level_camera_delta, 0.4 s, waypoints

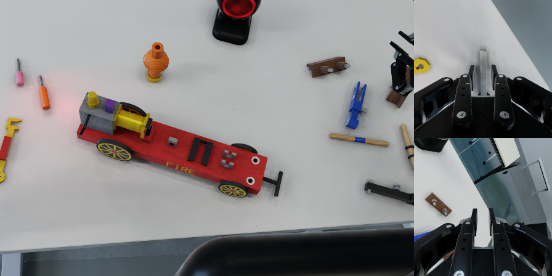R 460 641 518, -14 47 87, 42 -77 48, 19. L -299 862 228, -5 100 4, -54 0 -84, 27. Camera 883, 15 89 42, 99 -16 0

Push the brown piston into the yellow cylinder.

R499499500500500500503 L500505499500500500473
